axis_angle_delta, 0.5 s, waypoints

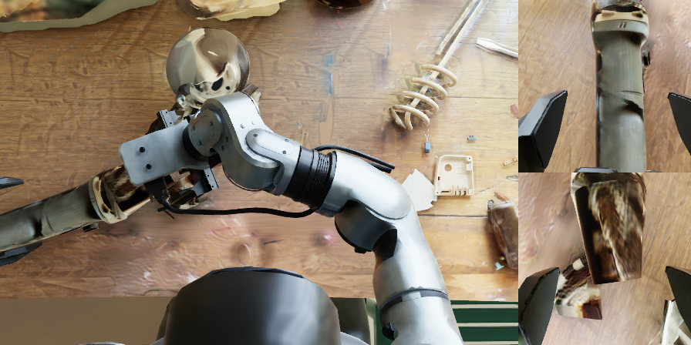R 220 130 80, -22 53 -82, 93 37 -1, 75. L 157 302 88, 24 -71 -67, -95 -32 0, 77. Camera 135 11 865, 11 -1 -99, 2 -100 1

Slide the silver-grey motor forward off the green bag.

right position: 4.0 -12.2 3.7; rotation: 0.55 0.11 -0.83 27.5; gripper: 2.3
left position: 9.8 -7.6 2.2; rotation: -0.97 -0.24 -0.11 9.2; gripper: 5.1
